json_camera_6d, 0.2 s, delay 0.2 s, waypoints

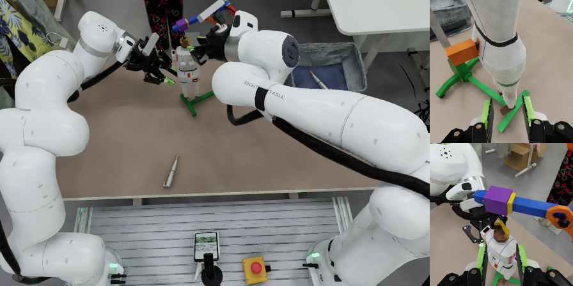R -55 -289 963, -66 -27 70, 64 -69 34, 40. L -147 -234 1171, 82 48 30, -33 84 -43, 40. Camera 1093, -1 -45 -89
{"right": {"position": [-0.055, -0.289, 0.963], "rotation": [-0.390, -0.675, -0.626, 0.643, -0.686, 0.340], "gripper": 0.040}, "left": {"position": [-0.147, -0.234, 1.171], "rotation": [0.460, -0.252, -0.851, -0.334, 0.839, -0.429], "gripper": 0.040}}

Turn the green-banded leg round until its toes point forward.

{"right": {"position": [-0.055, -0.289, 0.962], "rotation": [-0.389, -0.675, -0.627, 0.642, -0.687, 0.341], "gripper": 0.040}, "left": {"position": [-0.155, -0.230, 1.188], "rotation": [0.422, -0.230, -0.877, -0.411, 0.814, -0.411], "gripper": 0.040}}
